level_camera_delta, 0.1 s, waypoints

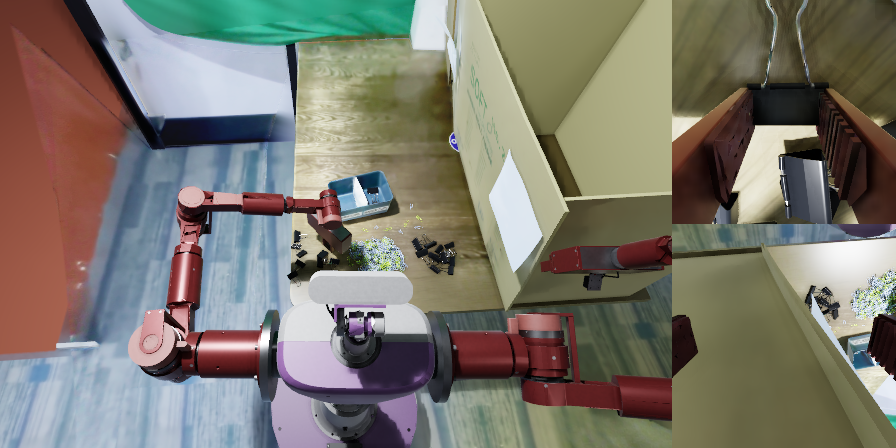R 512 819 365, -5 95 31, -100 -5 -2, 92. L -19 1243 634, 0 100 0, 69 0 -72, 31. Camera 1262, 0 87 50, 100 0 0

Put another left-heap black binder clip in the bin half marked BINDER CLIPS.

L500500500501499500486
